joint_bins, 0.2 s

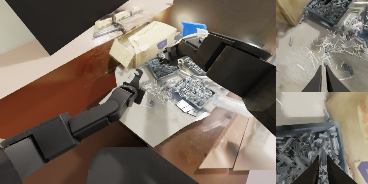R joints -61 4 68 -11 33 39 -34, 739 -111 57, 28 52 -81, 87 22 44, 14. L joints 22 -22 -62 97 30 30 -43, 528 22 92, 63 -35 -69, -49 -87 0, 8. Torso joints 180. Base. Camera 217 25 602, 50 0 -86, 1 -100 0

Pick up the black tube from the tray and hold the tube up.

127 127 129 130 129 128 127 18 128 128 128 128 128 128 128 23 128 128 128 128
